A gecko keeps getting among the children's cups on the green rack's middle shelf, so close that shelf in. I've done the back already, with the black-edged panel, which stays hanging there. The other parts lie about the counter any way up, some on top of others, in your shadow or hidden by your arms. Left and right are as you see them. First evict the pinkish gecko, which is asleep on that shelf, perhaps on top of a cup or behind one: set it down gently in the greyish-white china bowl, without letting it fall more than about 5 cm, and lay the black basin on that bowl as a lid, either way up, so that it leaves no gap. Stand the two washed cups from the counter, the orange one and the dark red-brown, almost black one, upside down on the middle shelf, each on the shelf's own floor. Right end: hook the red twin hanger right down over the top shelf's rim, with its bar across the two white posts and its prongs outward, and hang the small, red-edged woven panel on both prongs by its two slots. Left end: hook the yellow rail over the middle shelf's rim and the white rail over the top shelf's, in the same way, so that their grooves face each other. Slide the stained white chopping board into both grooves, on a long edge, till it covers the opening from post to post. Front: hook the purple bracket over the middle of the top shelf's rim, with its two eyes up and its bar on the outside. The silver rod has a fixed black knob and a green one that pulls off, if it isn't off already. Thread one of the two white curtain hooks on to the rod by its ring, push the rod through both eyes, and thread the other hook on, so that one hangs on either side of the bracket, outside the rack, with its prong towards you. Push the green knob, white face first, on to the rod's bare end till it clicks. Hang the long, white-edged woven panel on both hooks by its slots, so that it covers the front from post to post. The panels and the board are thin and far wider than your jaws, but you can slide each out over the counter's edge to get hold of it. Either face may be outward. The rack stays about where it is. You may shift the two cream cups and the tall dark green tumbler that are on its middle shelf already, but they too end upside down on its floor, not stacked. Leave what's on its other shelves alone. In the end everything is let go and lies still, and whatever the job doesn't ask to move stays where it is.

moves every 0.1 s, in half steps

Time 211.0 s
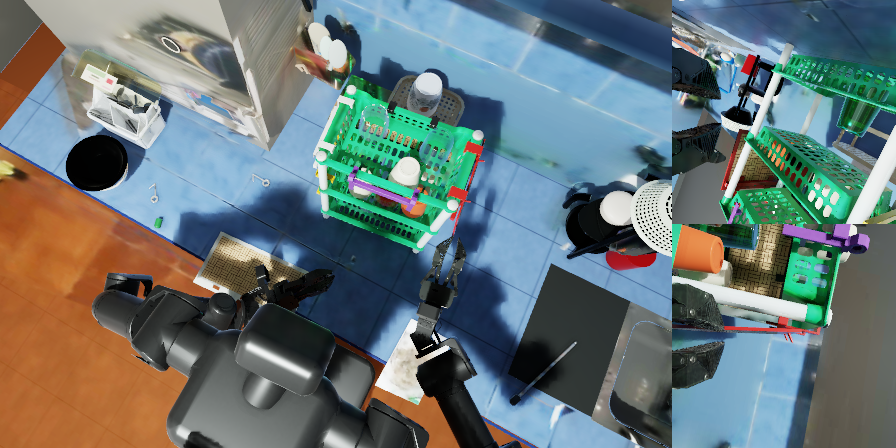C575 R573769315533487594591479465013e580756176 L499818299591492540477408533026e367776273

R481514453e501474472
R487510473e497490481
R496510489
hold
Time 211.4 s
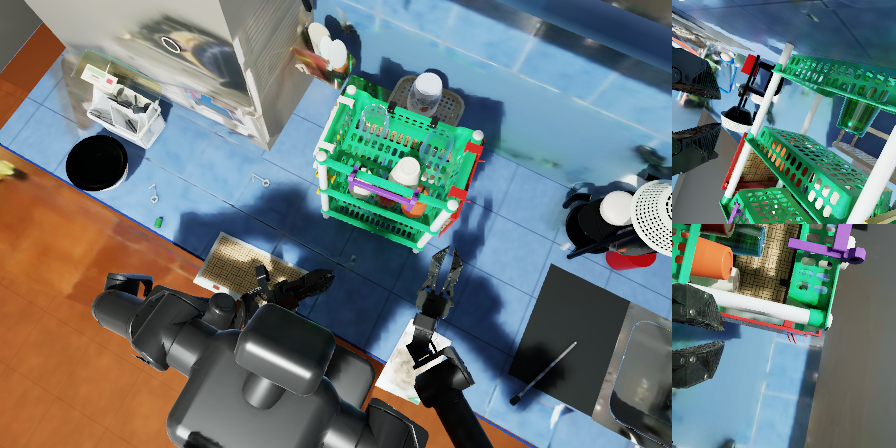C575 R571771311533488594591479465013e579753173 L499818299591492540477408533026e367776273

hold
hold
R523508501510502510514
R547518502521506521514
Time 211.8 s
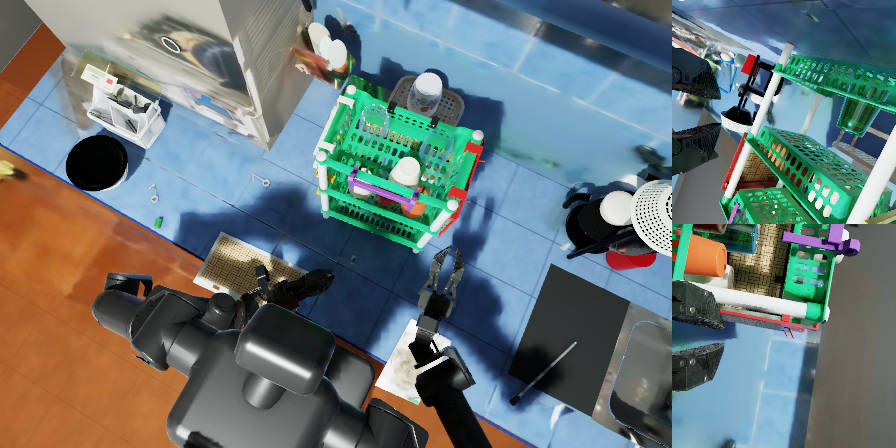C575 R574771311534484593592485464020e577756173 L499818299591492540477408533026e367776273

R572542494529510532510
R583550489537510541500
R579560470539510542500
R569558455543508540500e409594518
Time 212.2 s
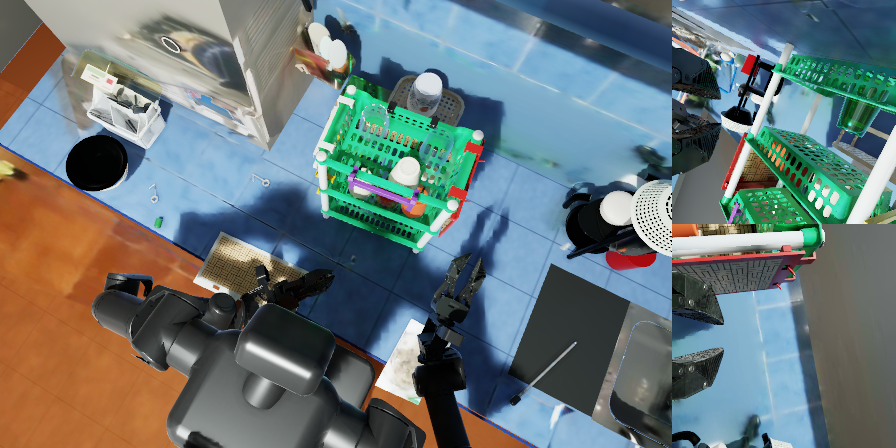C575 R590779306544469585590521461026e565773175 L499818299591492540477408533026e367776273

R548566430542504539500e409578509
R534568408541506537500
R508568399534502532500
R488562399528496526500
